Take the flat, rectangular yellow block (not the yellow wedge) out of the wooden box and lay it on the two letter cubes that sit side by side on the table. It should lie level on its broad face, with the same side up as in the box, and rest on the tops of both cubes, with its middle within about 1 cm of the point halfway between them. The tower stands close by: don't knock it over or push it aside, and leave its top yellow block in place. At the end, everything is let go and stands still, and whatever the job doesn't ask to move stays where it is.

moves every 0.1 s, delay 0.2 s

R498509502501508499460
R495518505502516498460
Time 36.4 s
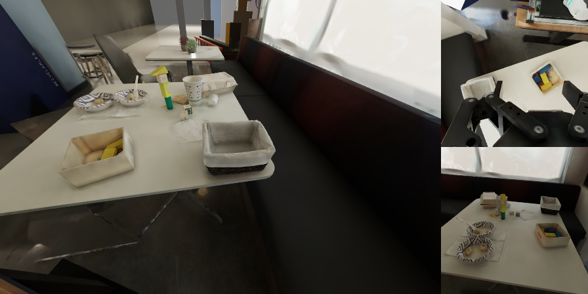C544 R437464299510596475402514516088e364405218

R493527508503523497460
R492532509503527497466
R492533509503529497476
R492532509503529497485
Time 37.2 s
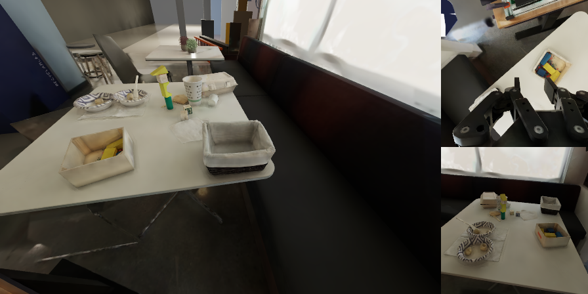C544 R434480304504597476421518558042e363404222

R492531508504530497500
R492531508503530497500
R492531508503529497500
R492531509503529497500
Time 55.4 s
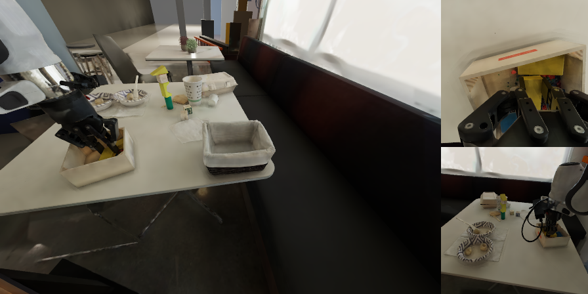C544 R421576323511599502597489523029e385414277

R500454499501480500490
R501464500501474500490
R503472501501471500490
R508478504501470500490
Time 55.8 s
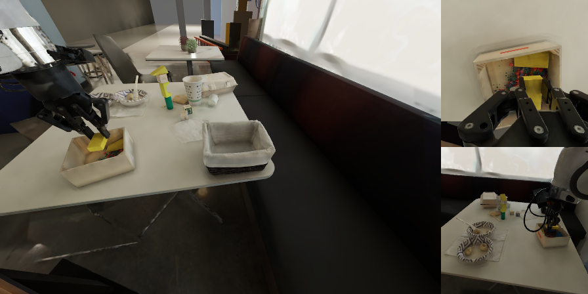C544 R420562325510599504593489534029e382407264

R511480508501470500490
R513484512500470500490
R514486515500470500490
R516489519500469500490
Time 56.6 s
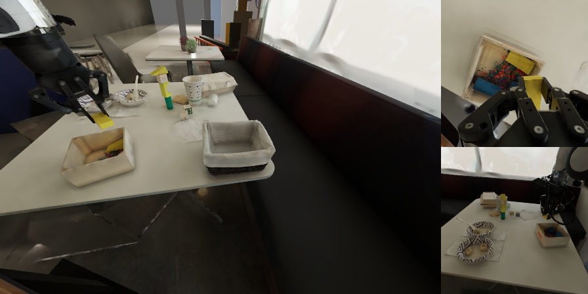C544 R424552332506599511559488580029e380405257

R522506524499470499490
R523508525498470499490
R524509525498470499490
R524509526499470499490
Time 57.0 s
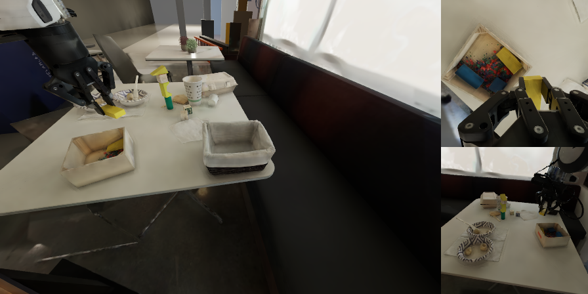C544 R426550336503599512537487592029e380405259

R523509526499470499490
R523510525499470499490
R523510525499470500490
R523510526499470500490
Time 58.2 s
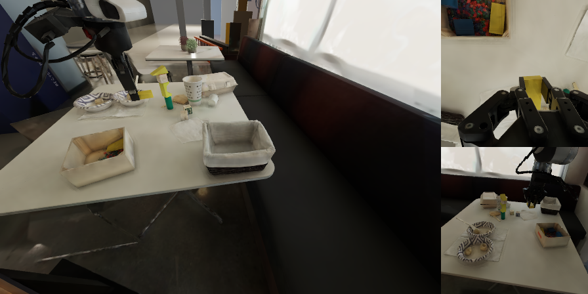C544 R438548355494599510449488585029e388412272

R523512527500470500490
R523513527500470500490
R523513527500470500490
R524513526500470500490
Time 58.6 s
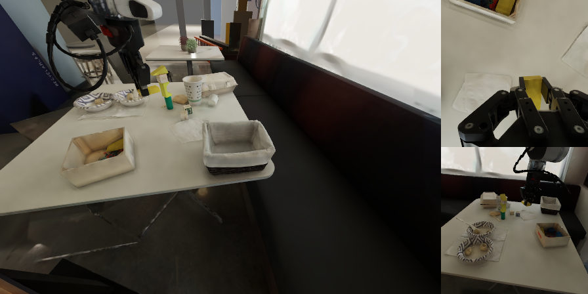C544 R441548360491599508430488570029e390415276

R525513526500469500490
R522514519499477500490
R521515518499479500490
R520515517499480500490
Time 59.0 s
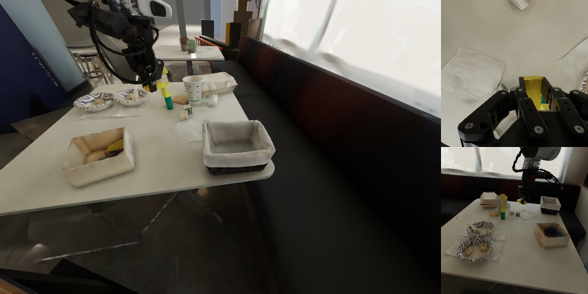C544 R444547367489599506412487545029e394418281

R519514517500481500490
R518514514500486499490
R517514512500487499490
R516514511500487500490
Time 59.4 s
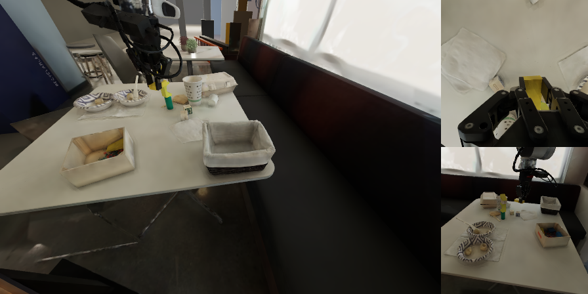C544 R447547370488599504406487531029e396421283

R516513512500486500490
R517513512500486500490
R517513512500486500490
R515514510500490500490
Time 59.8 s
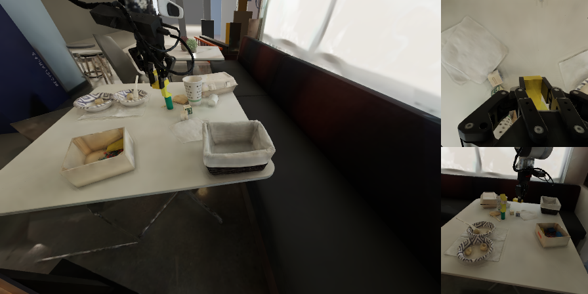C544 R448547372488599503403487520029e397423285

R514515507500493500490
R513515505499495500490
R512514504499496500490
R511514504500497500490
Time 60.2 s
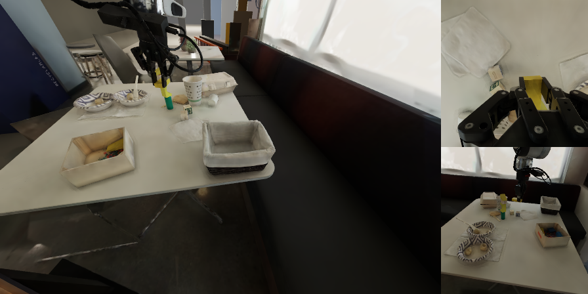C544 R449547373487599502402487514029e399424286

R511513504500497500490
R510512503
R507509503
R504505503
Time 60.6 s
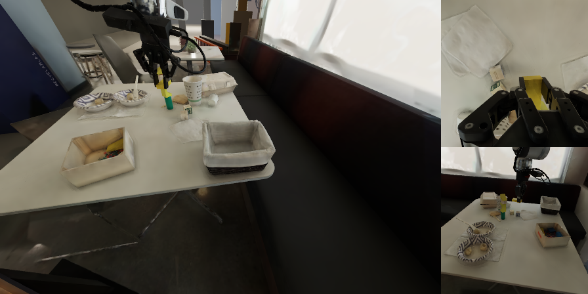C544 R451549374487599501402487512029e400426287

R500501503
R499498502
R498497500
R499498499
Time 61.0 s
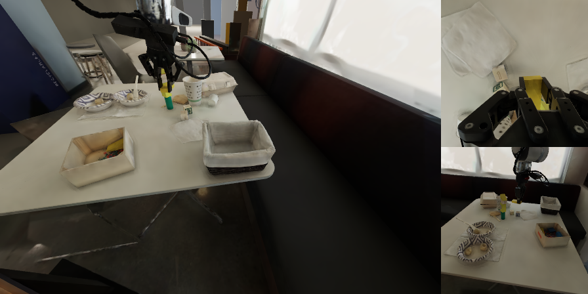C544 R452551375487599501402487511029e402428288

R499498498
R499498498
R499498498
R499498498
R499498498
R499498498
R505506500
R512513502
R521524506
R529535511
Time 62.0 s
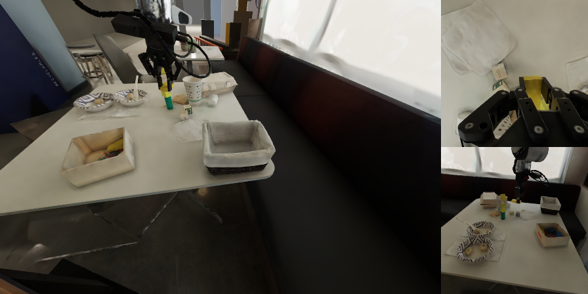C544 R452551375487599501401487511029e402428288

R533542515
R532545517
R528541517
R522536515
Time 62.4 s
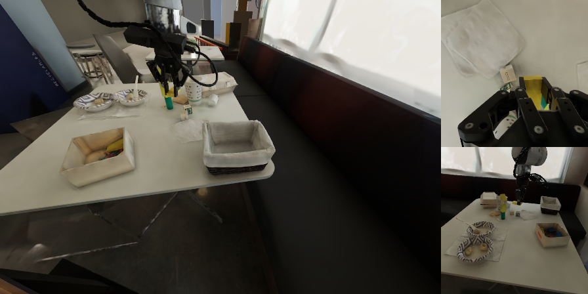C544 R459558375487599500402487513029e406433291

R516530513
R513525511
R511522510
R509518509
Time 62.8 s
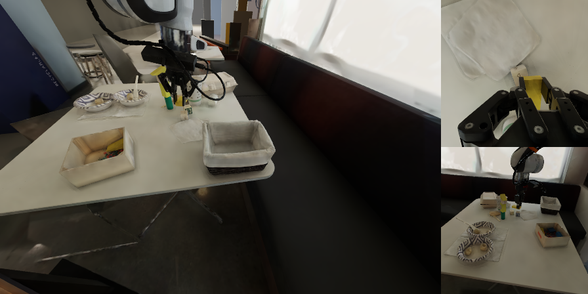C544 R462567377487599500402487513029e409440295

R508517508
R508517507
R507518506
R507518506
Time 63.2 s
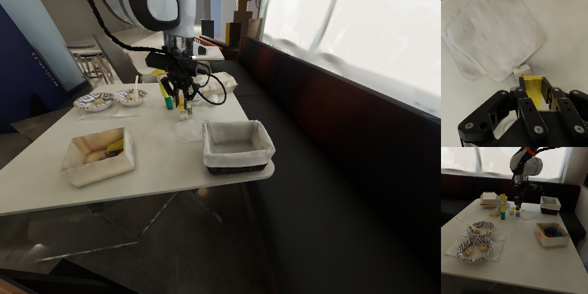C544 R463570378487599500402487513029e410443296

R506516505
R506513505
R506510505
R506508505
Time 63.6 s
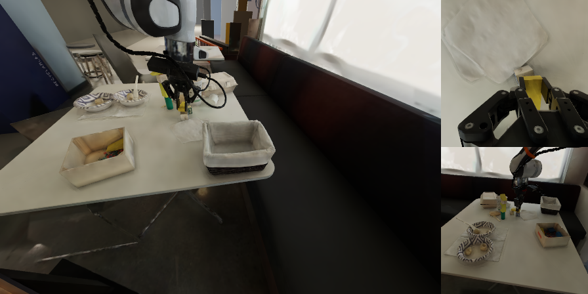C544 R463572378487599500402487513029e411444296

R506508506
R505508505
R504507504
R502504502
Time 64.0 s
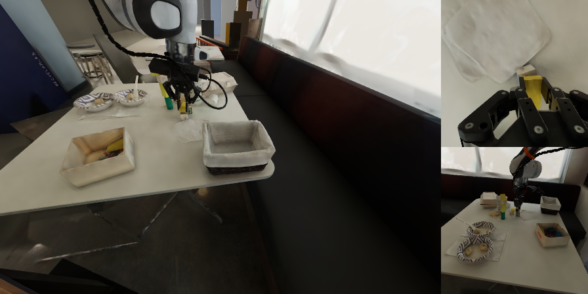C544 R464573379488599501401488512029e411446297

hold
R498501500
R498501499
R498501499
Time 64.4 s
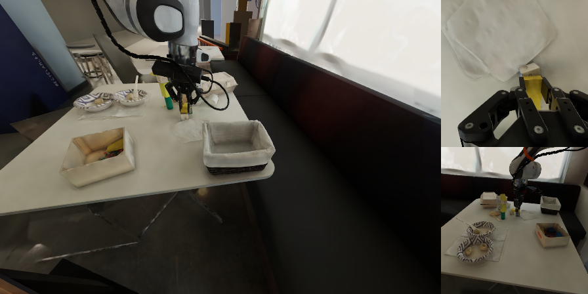C544 R465574380488599501401488512029e412447297

R498501499
R498501499
R498501499
R498501499
R498501499
R498501499
R498501499500500500520
R498501499500500500520
R498501499500500500520
R499499500500500500513
R500485502
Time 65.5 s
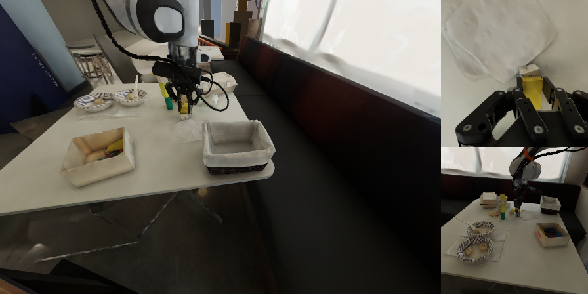C544 R465575379487599500402487512044e412447297

R501472502
R502455500
R503440497
R507431488
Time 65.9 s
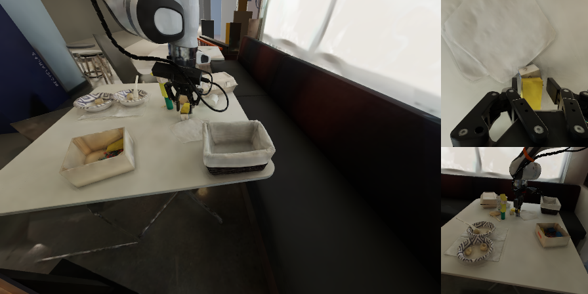C544 R465573380488599502401488512048e411446297

R512427479
R514435474
R514444471
R507463476
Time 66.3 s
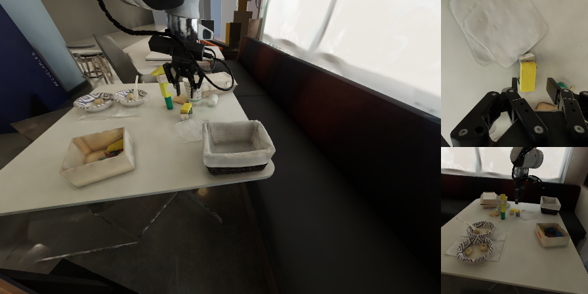C544 R469555380488599503401488511048e410439293

R501479482
R497490487
R495494489
R496494490
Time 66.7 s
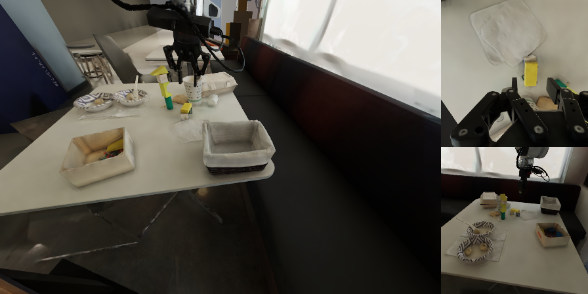C544 R472547376488599503401488512048e409434289

R497493492
R498492493
R499492494
R500495495
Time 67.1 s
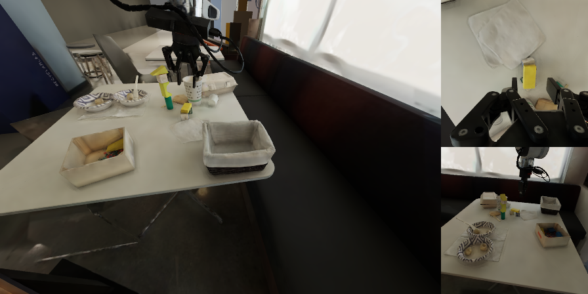C544 R471547375487599502402487512048e409434289

R500498497
hold
R500502500
R501502501
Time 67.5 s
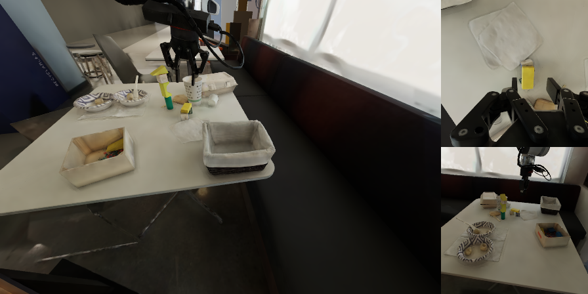C544 R471545373487599501402487512048e409432288

R501501501
R502501501
R502501501
R502501501
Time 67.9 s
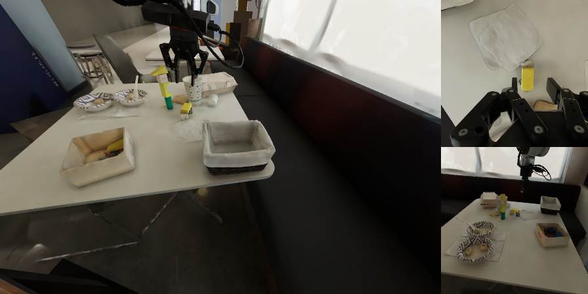C544 R471545373487599501401487511048e408432288

R501501502
R501501502
R501501502
R501501502
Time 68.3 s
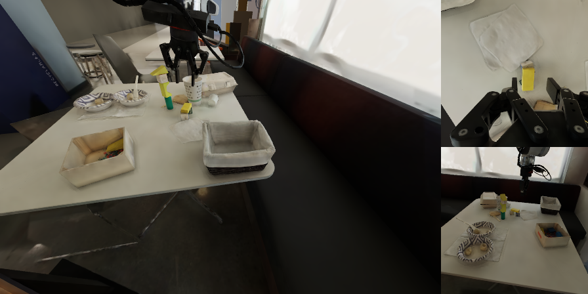C544 R471545373487599501401487511048e408432288

R501501502
R501501502
R501501502
R501501502
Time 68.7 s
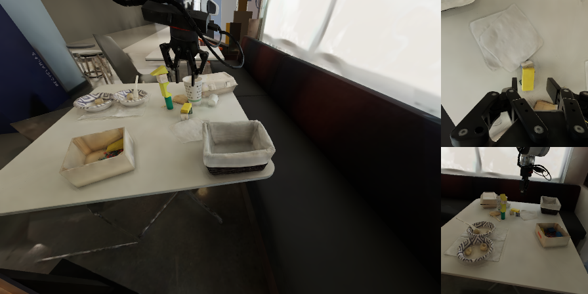C544 R471545373487599501401487511048e408432288

R501501502
R501501502
R501501502
R501501502
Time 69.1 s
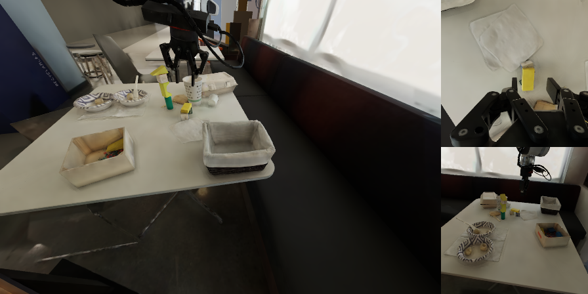C544 R471545373487599501401487511048e408432288

R501501502
done
